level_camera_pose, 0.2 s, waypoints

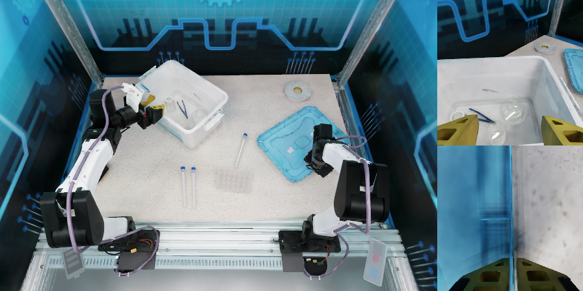R 384 928 440, 28 94 19, 57 0 -82, 2. L -203 681 554, 69 26 68, 71 -1 -71, 46. Camera 953, 0 87 50, 100 0 0
R596732360528594519557500418002 L449670389569526568571499429046

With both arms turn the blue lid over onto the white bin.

R596723357528595515557497418000
